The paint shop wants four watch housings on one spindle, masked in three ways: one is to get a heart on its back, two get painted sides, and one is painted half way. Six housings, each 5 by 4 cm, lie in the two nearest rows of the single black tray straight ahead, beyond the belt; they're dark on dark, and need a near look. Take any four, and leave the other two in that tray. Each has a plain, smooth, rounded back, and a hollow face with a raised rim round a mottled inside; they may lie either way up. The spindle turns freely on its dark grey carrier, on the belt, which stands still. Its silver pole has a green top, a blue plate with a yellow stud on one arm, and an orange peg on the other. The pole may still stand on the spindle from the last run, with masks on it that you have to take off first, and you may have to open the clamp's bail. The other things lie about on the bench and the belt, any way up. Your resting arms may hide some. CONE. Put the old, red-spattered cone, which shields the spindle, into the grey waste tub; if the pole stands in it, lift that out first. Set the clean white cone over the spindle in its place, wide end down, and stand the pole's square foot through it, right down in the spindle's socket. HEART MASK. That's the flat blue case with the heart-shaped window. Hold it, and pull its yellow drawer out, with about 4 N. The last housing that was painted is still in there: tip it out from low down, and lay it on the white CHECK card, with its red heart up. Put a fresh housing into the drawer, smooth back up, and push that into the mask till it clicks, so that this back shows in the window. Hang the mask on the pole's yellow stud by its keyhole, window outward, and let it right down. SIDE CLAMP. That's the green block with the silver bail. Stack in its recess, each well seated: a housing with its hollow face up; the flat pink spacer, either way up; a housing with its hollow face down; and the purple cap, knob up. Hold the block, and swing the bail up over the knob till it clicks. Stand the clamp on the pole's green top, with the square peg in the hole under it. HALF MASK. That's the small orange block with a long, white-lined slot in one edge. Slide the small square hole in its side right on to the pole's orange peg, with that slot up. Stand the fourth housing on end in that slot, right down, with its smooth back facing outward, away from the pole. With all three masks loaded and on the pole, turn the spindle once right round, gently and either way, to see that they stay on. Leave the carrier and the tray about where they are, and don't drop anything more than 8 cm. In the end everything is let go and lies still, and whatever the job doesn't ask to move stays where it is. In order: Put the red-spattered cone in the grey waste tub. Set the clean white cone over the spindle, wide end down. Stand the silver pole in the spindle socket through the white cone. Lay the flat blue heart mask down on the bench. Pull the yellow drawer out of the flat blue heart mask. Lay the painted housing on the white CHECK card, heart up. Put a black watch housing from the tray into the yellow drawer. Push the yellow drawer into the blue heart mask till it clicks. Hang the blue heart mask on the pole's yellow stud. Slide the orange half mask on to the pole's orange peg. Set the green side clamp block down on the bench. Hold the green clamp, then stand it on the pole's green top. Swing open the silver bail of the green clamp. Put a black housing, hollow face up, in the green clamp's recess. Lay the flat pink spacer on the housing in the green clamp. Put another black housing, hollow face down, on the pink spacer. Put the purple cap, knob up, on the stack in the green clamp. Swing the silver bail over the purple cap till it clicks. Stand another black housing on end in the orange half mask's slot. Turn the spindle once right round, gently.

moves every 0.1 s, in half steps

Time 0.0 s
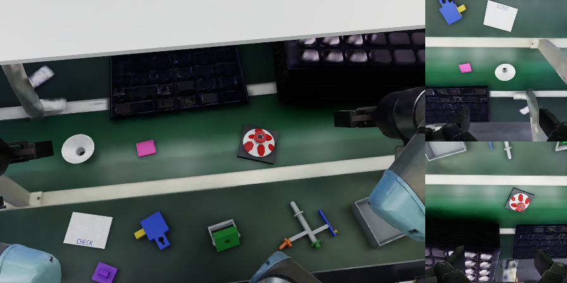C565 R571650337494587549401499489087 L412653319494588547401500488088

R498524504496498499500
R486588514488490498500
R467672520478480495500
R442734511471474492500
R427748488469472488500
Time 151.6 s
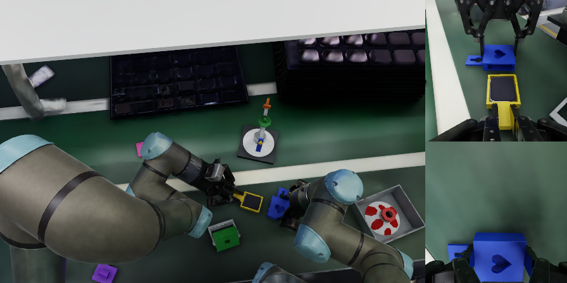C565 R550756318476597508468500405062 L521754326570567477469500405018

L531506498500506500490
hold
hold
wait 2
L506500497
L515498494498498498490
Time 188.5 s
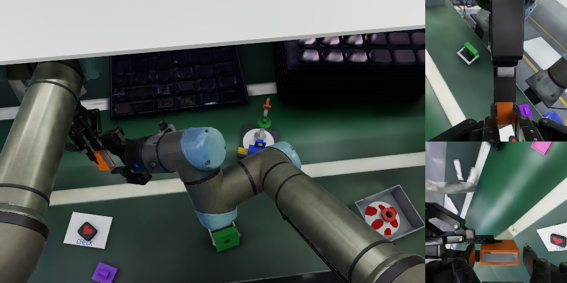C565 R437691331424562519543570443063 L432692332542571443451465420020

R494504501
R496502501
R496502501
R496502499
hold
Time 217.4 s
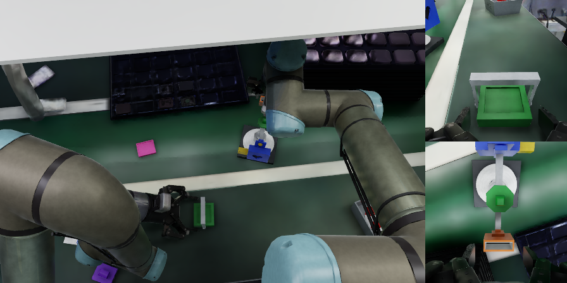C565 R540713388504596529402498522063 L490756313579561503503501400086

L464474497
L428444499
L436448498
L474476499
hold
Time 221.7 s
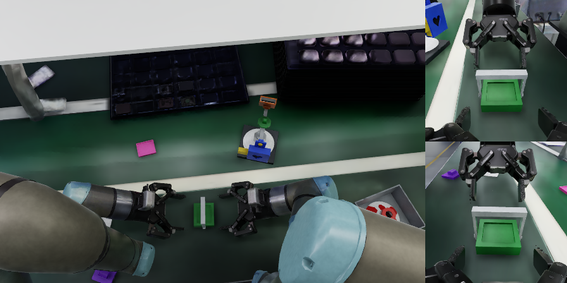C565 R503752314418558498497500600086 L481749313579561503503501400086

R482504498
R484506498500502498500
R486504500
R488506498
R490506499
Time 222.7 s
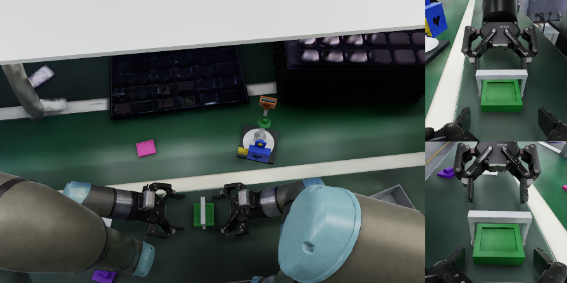C565 R498754314419559499498499600086 L481749313579561503503501400086

R494504499
R494504497
R494502499
R494504499
R494502499
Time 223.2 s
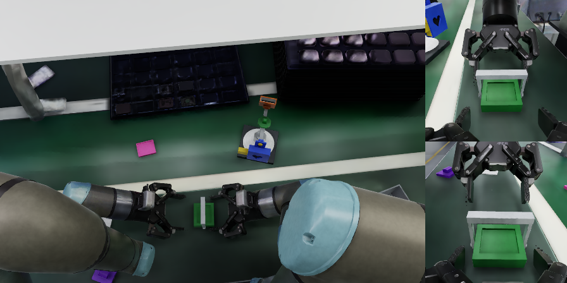C565 R497755314419559499498500600086 L481749313579561503503501400086

R496502499
R494502499
R494504499
R494504499
R494502499
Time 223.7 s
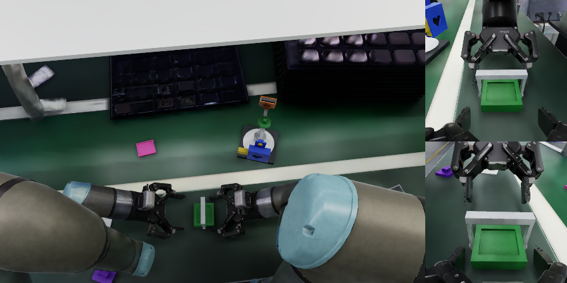C565 R496756314419559499498499600086 L481749313579561503503501400086

R496502498
hold
hold
hold
hold
R500500500500500500472
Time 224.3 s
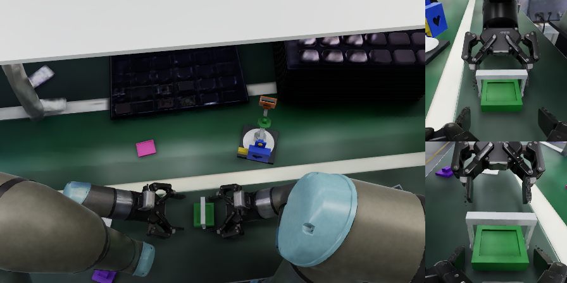C565 R496756314419559499498500600086 L481749313579561503503501400086

R500500500500500500472
R500500500500500500472
R500500500500500500486
R500500500500500500491
R500500500500500500491
R500500500500500500491
hold
L506498503498502504500
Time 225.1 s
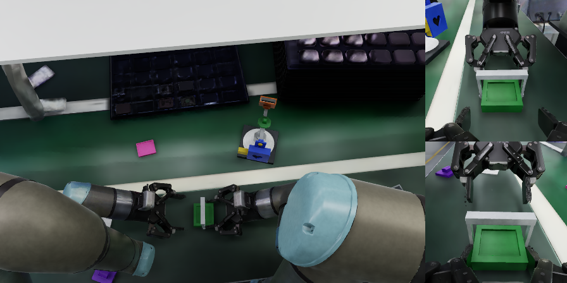C565 R496756314419559499498500600067 L481749313579561503503501400086

L517488508496502514500
L533468512497502526500
L539450509500500534500
L538440503501500536500
L527442495502500533500
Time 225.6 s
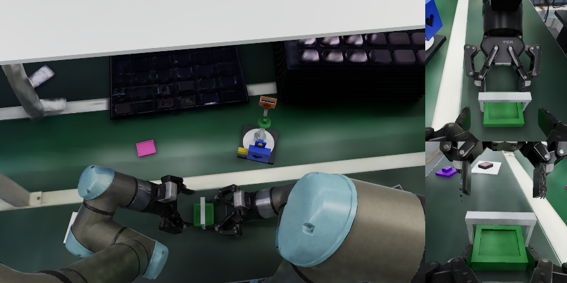C565 R496756314419559499498500600067 L488741314564577501502499400086

L517456494501500520500
L506478497501500508500
L502492500
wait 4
L506504503
L512508502
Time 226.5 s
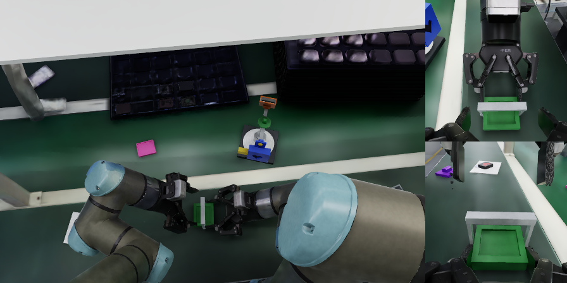C565 R496756314419559499498500600067 L490737313559581501502500400086

L516512502
L514512500
L512512500
L510512499
L508512499
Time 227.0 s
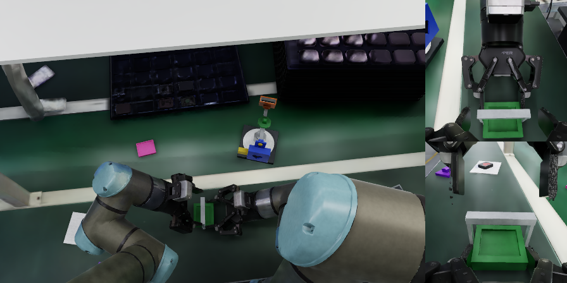C565 R496756314419559499498500600067 L493739313559581501502500400086

L506512499
L506510499
L504510499
L504510499
L504510499
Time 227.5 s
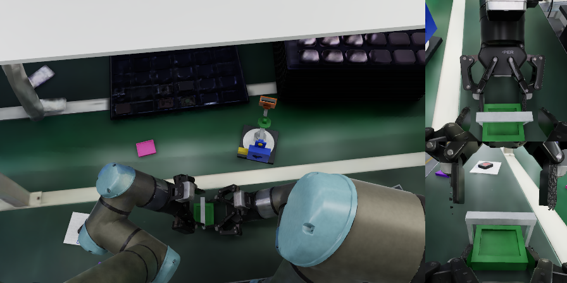C565 R496756314419559499498500600067 L494741314559581501502500400086

L504508499
L502508498
L502508498
L502508498
L504506499
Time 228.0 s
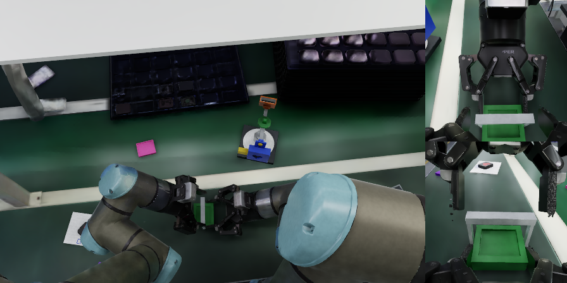C565 R496756314419559499498500600067 L495742314559581501502500400086

L502506498
L502506498
L502506498
L502508498
L502508498
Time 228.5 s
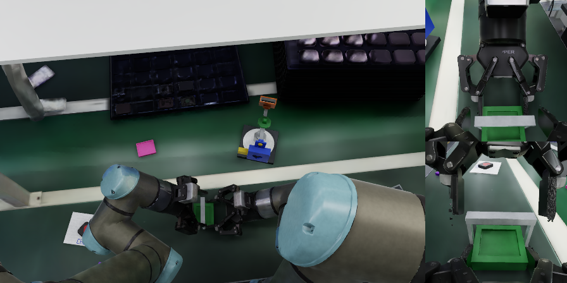C565 R496756314419559499498500600067 L496743313559581501502500400086

L502508498
L502506498
L502504500
hold
hold
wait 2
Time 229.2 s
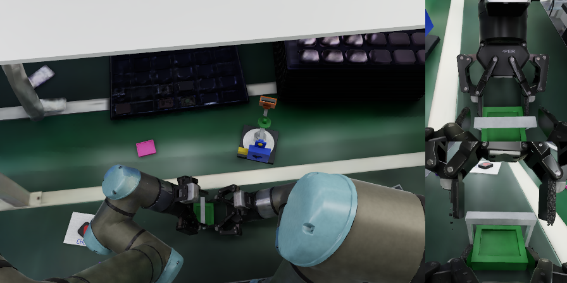C565 R496756314419559499498500600067 L496744314559581501502500400086

L500502498500498500482
L500502498500498500482
L498502498500500500483
L498500500500500502492
L498500500500500502492
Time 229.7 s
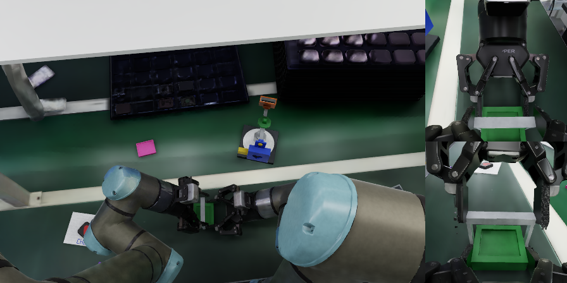C565 R496756314419559499498499600067 L496744313559581502502500400076

L500500500500500500492
hold
L498500500
L494500499
L492502499
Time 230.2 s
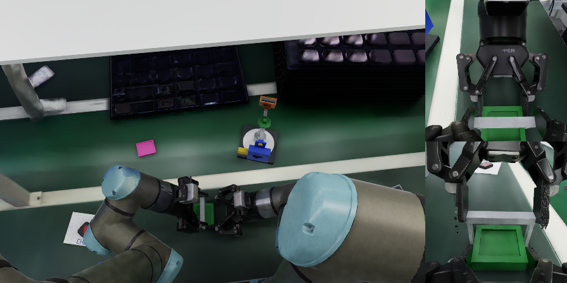C565 R496756314419559499498500600067 L496744313559581501502500400076

L492502499
L492502499
L490502501
L484504500
L478506499
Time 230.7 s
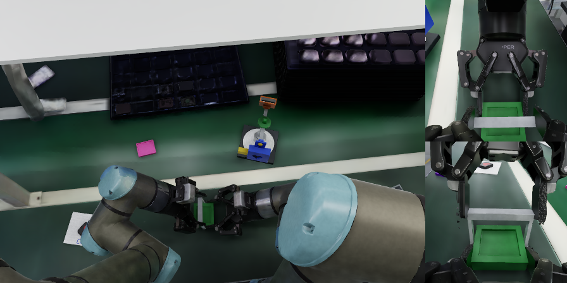C565 R496756314419559499498500600067 L494744313559581501502500400076

L476508499
L478510499
L480512499
L480514499
L478514499
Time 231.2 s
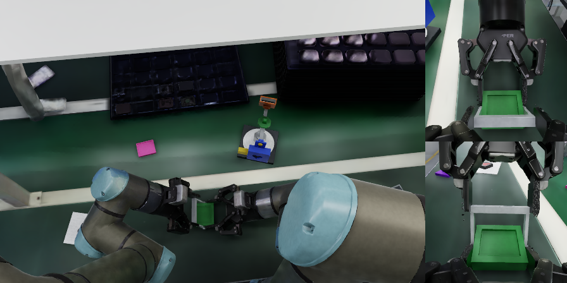C565 R496756314419559499498499600067 L490746313559581501502500400076

L500500500
L500500500
L504498501
L496502499
hold
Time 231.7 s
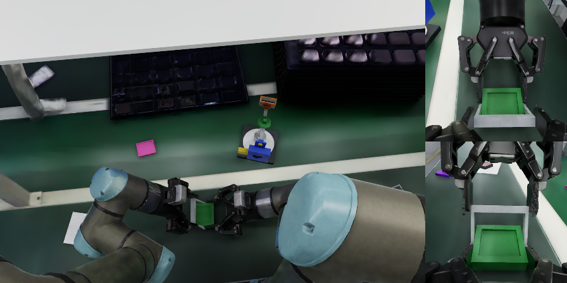C565 R496756314419559499498499600067 L489746313559581501502500400076

hold
L492504499
L486508500
L480512499
L482512500
L488508500
